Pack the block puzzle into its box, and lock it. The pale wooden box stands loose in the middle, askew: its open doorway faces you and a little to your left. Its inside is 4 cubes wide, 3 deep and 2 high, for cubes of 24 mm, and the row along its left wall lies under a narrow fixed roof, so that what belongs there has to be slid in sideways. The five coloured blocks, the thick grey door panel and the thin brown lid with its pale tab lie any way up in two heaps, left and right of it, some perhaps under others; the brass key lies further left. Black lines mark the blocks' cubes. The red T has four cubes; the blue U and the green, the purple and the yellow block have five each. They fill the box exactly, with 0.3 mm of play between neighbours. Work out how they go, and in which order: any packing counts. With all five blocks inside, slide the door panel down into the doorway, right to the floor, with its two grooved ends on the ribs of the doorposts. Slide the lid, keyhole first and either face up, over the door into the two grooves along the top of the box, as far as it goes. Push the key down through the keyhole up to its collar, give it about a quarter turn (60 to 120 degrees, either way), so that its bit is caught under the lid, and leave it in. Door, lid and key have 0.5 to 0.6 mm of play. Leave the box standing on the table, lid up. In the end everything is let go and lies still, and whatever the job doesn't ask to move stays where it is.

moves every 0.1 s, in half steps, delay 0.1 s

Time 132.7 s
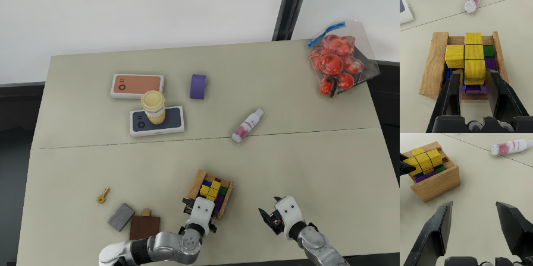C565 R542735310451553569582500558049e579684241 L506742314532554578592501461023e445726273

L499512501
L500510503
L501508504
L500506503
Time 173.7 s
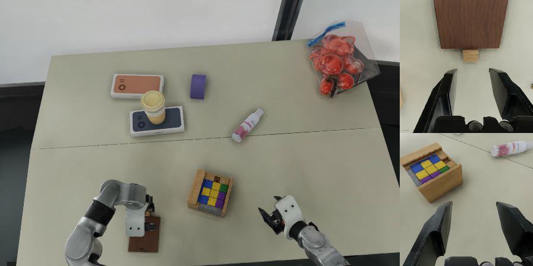C565 R542734310451553569582500558050e578683242 L454751310498600505400497504036e432701277

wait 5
L503516500500500497500
L506528500
L501528499
L497524500
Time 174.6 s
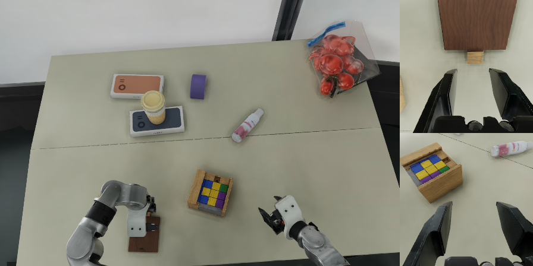C565 R542734310451553569582500558050e578683242 L455754310500600505400500505036e433703277

L497524500500500500500
L497526500
L496524499
L496522499
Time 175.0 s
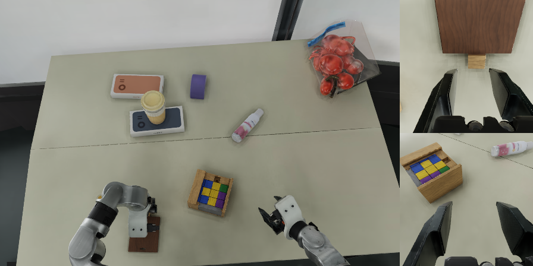C565 R542734310451553569582500558050e578683242 L455758310501600505400501505036e433705277

L496520499
L496520499
L497516497
L496512496499500501473
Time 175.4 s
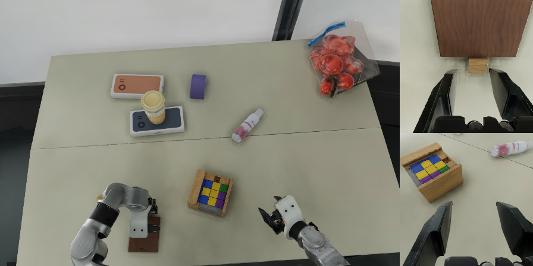C565 R542734310451553569582500558050e578683242 L455760311501600505400501505036e434706277

L497508497499500501473
L497506497499500501485
L497506497499500501488
L496506496499500501488
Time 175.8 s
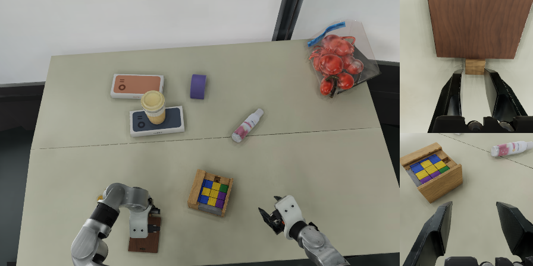C565 R542734310451553569582500558050e578683242 L455760311501600505400501505021e434706277

L497506497499500501488
L497506497
L497506497
L499504496
L499504496
L499506496
L497506497
L497506497
L497506497
L499482496
L499456496
R482496498503502511468 L511432503506498492490
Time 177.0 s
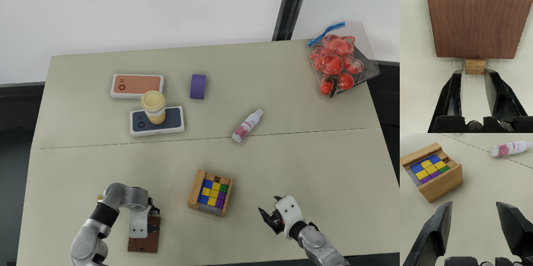C565 R542734310451553569582500558050e579684242 L454758310500600505400499504021e433705277

R462492496503500523468 L525422514511494483490
R459490496504500524481 L525438514511494483490
R452486494503500528500 L534440523516492476490
R441484491504500535500 L539438528521488470490
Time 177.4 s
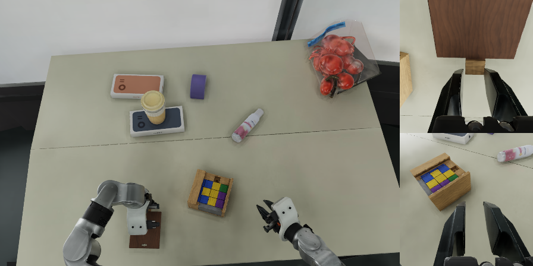C565 R536733310445545571582510557019e580690241 L458748312508599511400508500021e431700276

R428480490504498544500 L546428538526484466490
R425482490504498544500 L551426540527484465490
R425482490504498541500 L549428538527484465490
R425484487504496541500 L548426540528484463490
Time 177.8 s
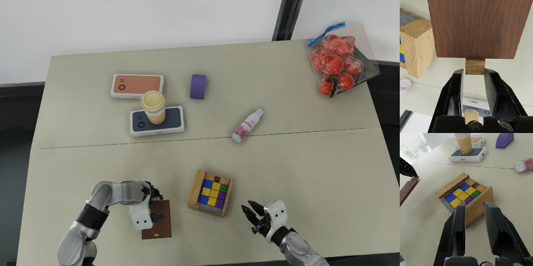C565 R522729309435524572575534557019e579703240 L466735319526592530405530493021e429698274

R425484484504496541500 L546426538528484463490
R427482485504498541500 L544426538527484465490
R449486488506498525500 L528448526520488477490
R455486488506496523500 L524454524517490480490
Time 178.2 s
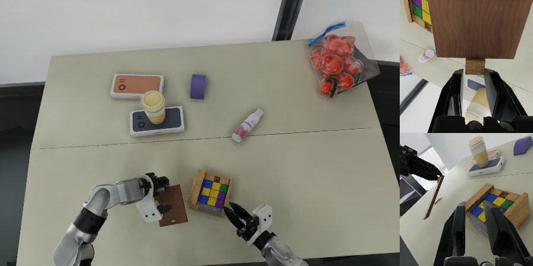C565 R513728307432509573567548557019e576715240 L472727324538582543412546490021e428698273

R455486488506496523500 L523456523517490480490
R453484490506498525500 L524454524518490479490
R468488493504498516500 L518466516513492485490
R472488491504498513500 L515470513510494487490
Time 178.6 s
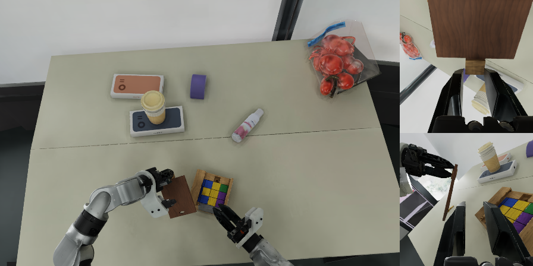C565 R506726306432498573560556558019e571723240 L476721327544574552418556490021e428698273

R472488491503498514500 L513472513510494487490
R472486491504498516500 L513472513511496489490
R475488491504496513500 L511476511510496490490
R477488491504496510500 L513476510509496492490
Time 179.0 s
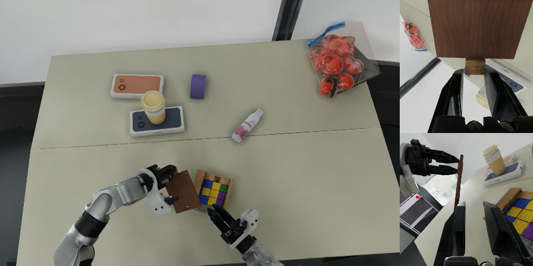C565 R503726306432493573556560558019e568726240 L478718329546569556421561490021e428699273

R477488491504496510500 L510478510509496492490
R477486491504496513500 L510478510509496492490
R479486490504496510500 L508478509507498493490
R483486491504498507500 L506484506506498494490
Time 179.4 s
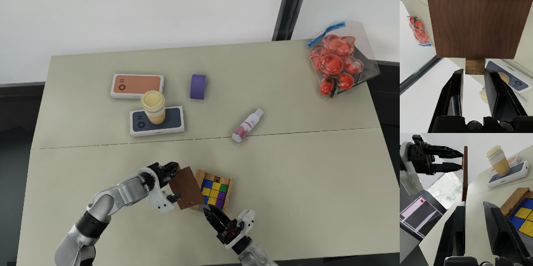C565 R501725306433489573553562558019e566728240 L479716330547566559424564490021e429699273

R489488491504498504500 L503488503
R490488493 L501488504
R492490491 L500490503
R492490491 L500492503
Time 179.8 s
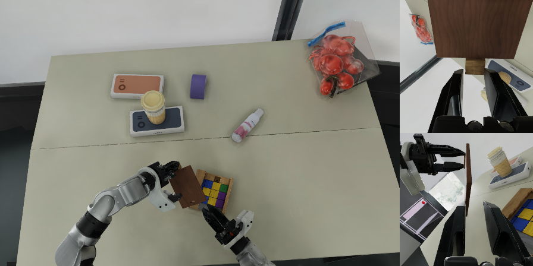C565 R500725306433488573553562558019e565729240 L480715330548565559424565490021e429699274

R492490491 L500492503
R493490493 L500492503
R496494496 L500496500
R497496497
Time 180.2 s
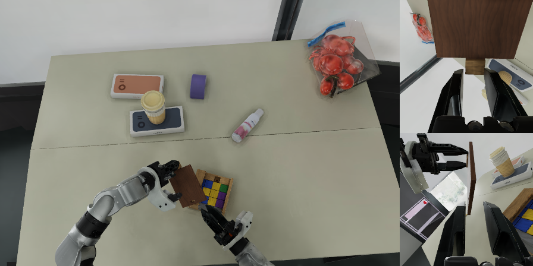C565 R499724305432487572552562559019e565729240 L480715331548564560425565491021e429699274

hold
hold
hold
hold
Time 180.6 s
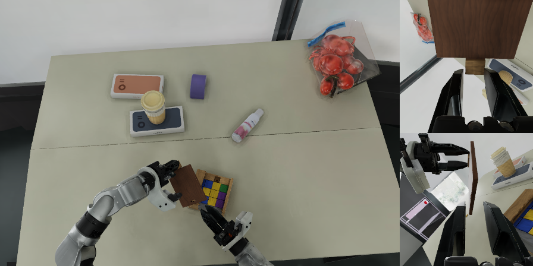C565 R499724305432487572551562559019e564730240 L480715331548564560425565491021e429699274

R487502513500500503500
R477502523
R480506520499502501500
R483510517
R484506515
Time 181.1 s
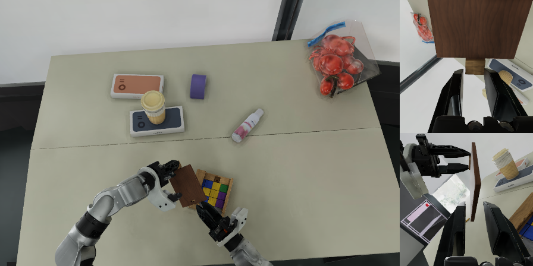C565 R496723308433485573550563559019e562732243 L480715331548564560425565491021e429699274

R484504518
R487504515
R489504514
R487502513
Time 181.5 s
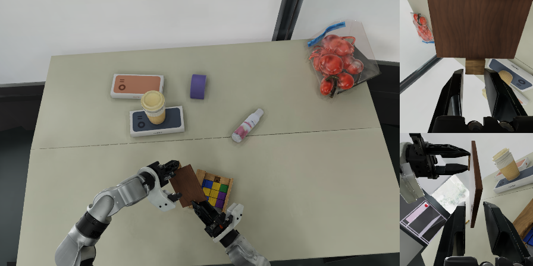C565 R493723311433485573550563559019e559733246 L480715331548564560425565491021e429699274

R489502514500500500500
R489504511
R494504508500500500482
R497502503500500500482
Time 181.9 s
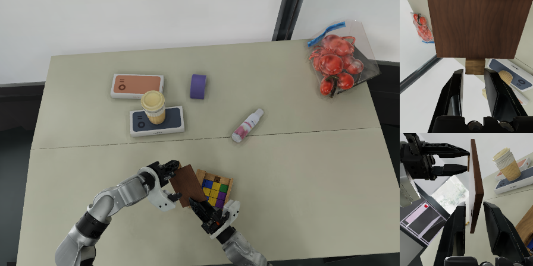C565 R491723312433485573550563559007e558734247 L480715331548564560425565491021e429699274

R499500501500500500494
R499500501500500500495
R499500501500500500495
R500500500500500500495
R500500500
R500500500
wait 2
L500500500500500500514
L500500500500500500512
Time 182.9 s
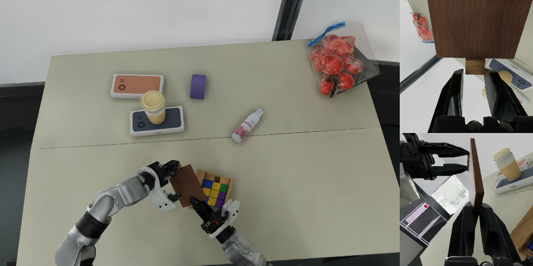C565 R491723313433485573550563559006e557734248 L480715331548564560425565491028e429699273

L500500500500500500508
hold
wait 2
R514496503509496486495 L487482484
R530494504519492473495 L475466469
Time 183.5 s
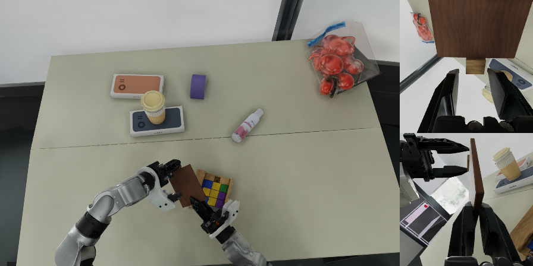C565 R492723313433486572551562560006e559732248 L479714330548564561425565491032e428699272

R540492506524490465495 L479466462490506487500
R541488507526490466495 L493474465480512474500
R541488507527488465495 L506488477476516465500
R542486509527490465495 L507496487473514462500
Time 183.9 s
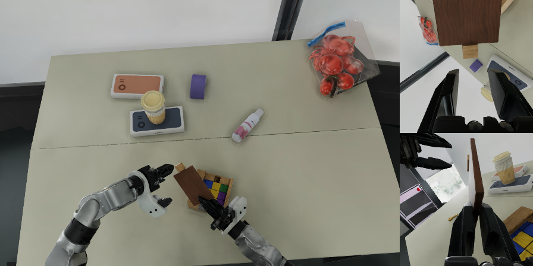C565 R499723313424492564558536573006e567725250 L476709324559562551434574488032e426697270

R547488510527490465495 L511502492473514462500
R548490512527492465495 L513502493473514462500
R549488513528492463495 L513506493473514462500
R548488514528492463495 L513506493473514462500
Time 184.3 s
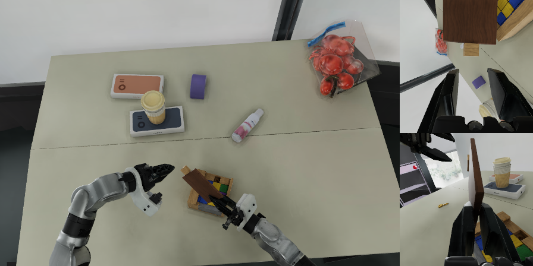C565 R506722314418500557557512581006e573717251 L479710324576553537451585480032e427700272

R549486516528492463495 L513506493472512460500
R549486516530492465495 L510504493472512460500
R552484516531492463495 L510504493471510462500
R552484516531492463495 L510504493472508463500
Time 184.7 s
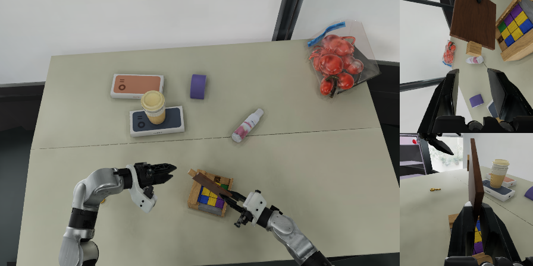C565 R513722314415510551550486586006e576711251 L481711323589539525470590468032e430705274

R554482517531494463495 L510504493472506463500
R554482517531494463495 L511502494471504462500
R540484514521498476495 L511500494471504462500
R524486513511500489495 L511500494469504463500
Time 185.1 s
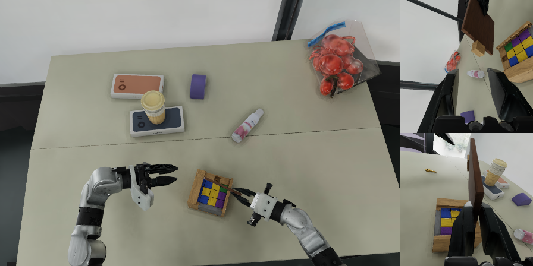C565 R519721315414519548541467585006e577707251 L483712322595524518487588454032e433709275

R513486510506504497495 L510500496470504464500
R514486511506504500495 L510500496470504464500
R513486510506504500495 L510502496469504463500
R513486510506504500495 L510502496469504463500
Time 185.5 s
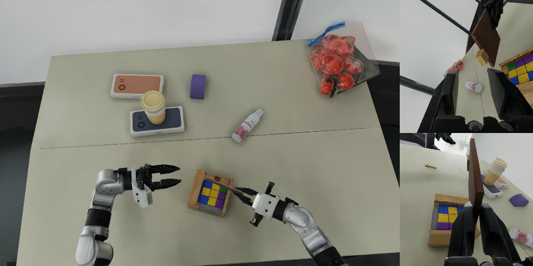C565 R520721316414519548540465585006e577706251 L485713321599503514507578437032e436715275

R510490507 L510502496468504464500
R506494506 L510500496469502466500
R504498504 L511500494468500467500
L514498494469500466500
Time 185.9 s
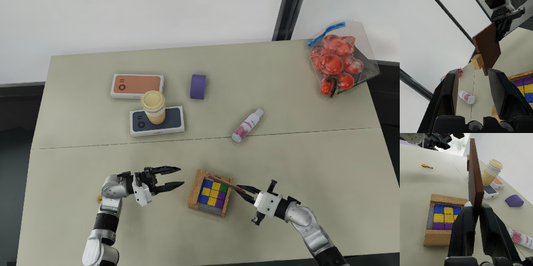C565 R521720317415518549541464584006e577706251 L486713321598485516522561424032e438720273

L516500493466502466500
L517500494466502466500
L514500494466502466500
L516500493468502467500
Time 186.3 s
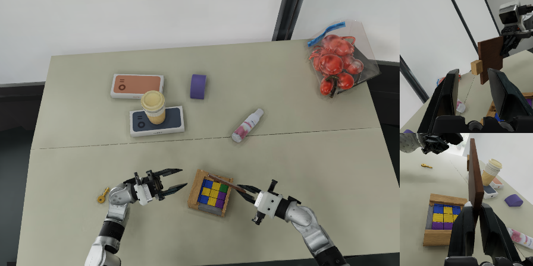C565 R521720317415518550541464584006e577706251 L488714320593471521532541415032e438724270

L516500493468502467500
L517502494466502469500e511530475
L517502494465502467500e513530473
L514500494466502469500
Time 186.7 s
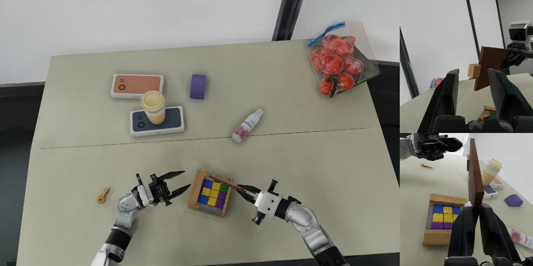C565 R521720317415518550541464584006e577706251 L490715320586459530539515409032e439728265

L514498494468502470500
L516498493466502469500
L518500490465502470500
L518502490465502470500
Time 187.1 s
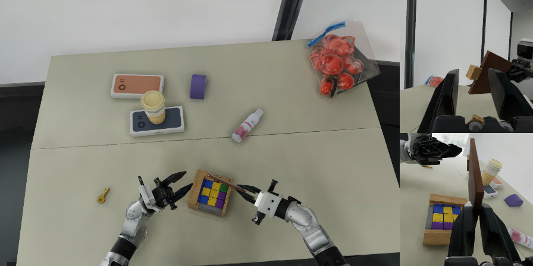C565 R521720317415518550541464584006e577706251 L491715320577451542542489410032e440732261

L521502490465504470500
L521502490463504469500
L521502490463504469500
L520502489463504469500
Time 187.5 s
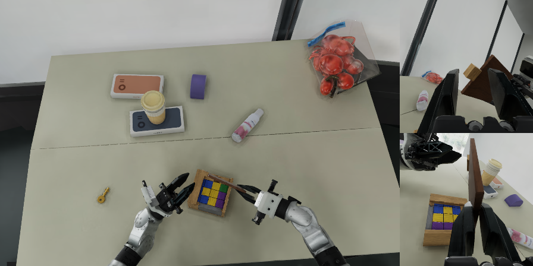C565 R521720317415518550541464584006e577706251 L492715321566449556538459417032e442734256

L521504487466504469500
L521504487466504469500
L523502489465506467500
L521502487463506469500
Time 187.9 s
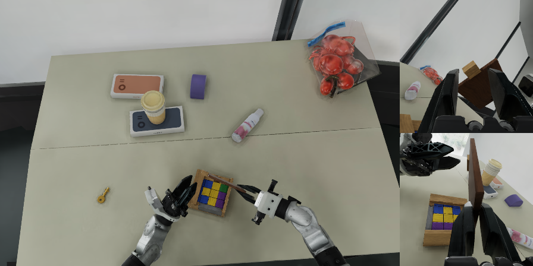C565 R521720317415518550541464584006e577706251 L494716321556451567529436429032e444737252

L523502486463508469500
L523502486465508470500
L524502487466506469500
L524504487465506467500e530516473
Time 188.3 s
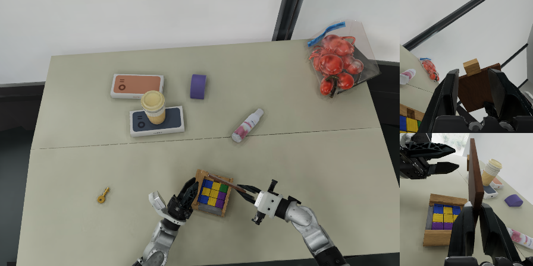C565 R521720317415518550541464584006e577706251 L495717321549457576518420443032e446738249

L523504486465506467500
L521502487466506469500
L518496487480506480500
L517494486492506489500
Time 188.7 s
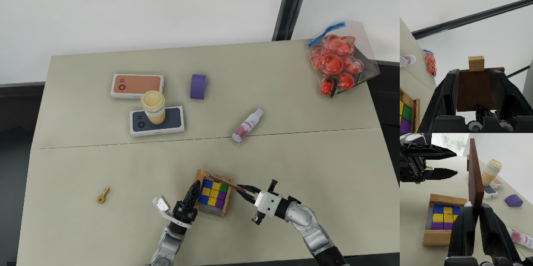C565 R521720317415518550541464584006e577706251 L496718321542465584503408460032e450740246

L514494486499506496500
L514496486499506496500
L514496486500506497500
L514496486
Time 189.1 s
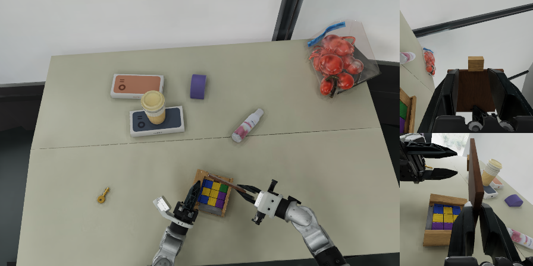C565 R521720317415518550541464584006e577706251 L496718320543466584501408462032e450740246

L513496490
L507496493
L503498497
hold
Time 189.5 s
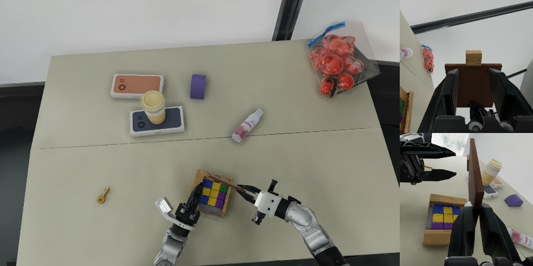C565 R521720317415518550541464584006e577706251 L498717319544465583500408461032e450740245

hold
hold
L506498509
L513494516501496499500
L511496517
